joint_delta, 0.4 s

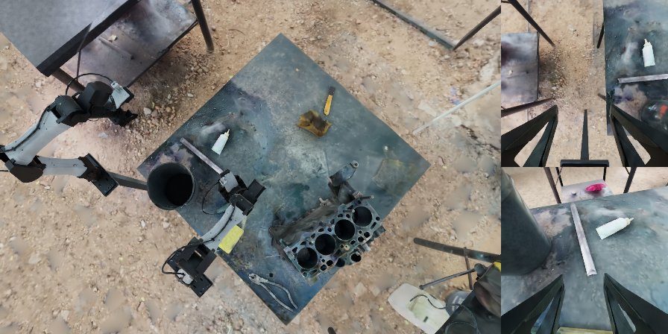R joints 5 116 80 -43 -50 -70, 393 -146 92, 6 77 -63, 99 -13 -6, 55. L joints -3 78 81 -64 -3 -2, 324 301 245, 48 3 -88, 0 -100 -3, 73. Camera 377 -316 1249, 11 11 -99, 70 -72 0

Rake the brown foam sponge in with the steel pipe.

R522584583452458400499 L506483513503519503499
